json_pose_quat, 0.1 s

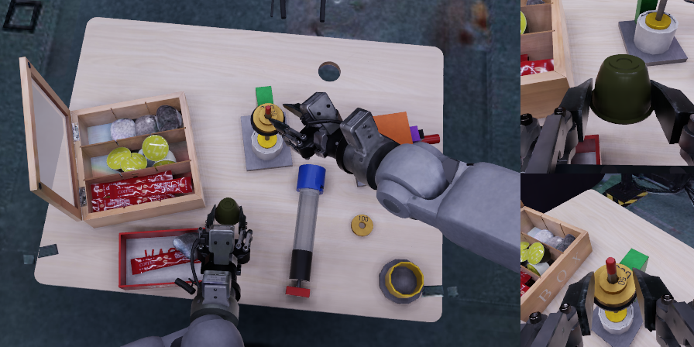R 559 -4 225, 51 63 -58, 78 -62 0, 35. L 411 78 95, 86 5 -51, 5 -100 -1, 47. Camera 169 -5 1165, 29 3 -96, 9 -100 0
{"right": {"position": [0.559, -0.004, 0.225], "rotation": [0.197, -0.801, -0.387, -0.411], "gripper": 0.035}, "left": {"position": [0.411, 0.078, 0.095], "rotation": [0.017, -0.869, -0.018, -0.495], "gripper": 0.047}}

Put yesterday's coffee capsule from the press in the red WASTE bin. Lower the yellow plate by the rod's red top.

{"right": {"gripper": 0.036}, "left": {"position": [0.382, 0.099, 0.104], "rotation": [0.012, -0.891, -0.026, -0.452], "gripper": 0.003}}
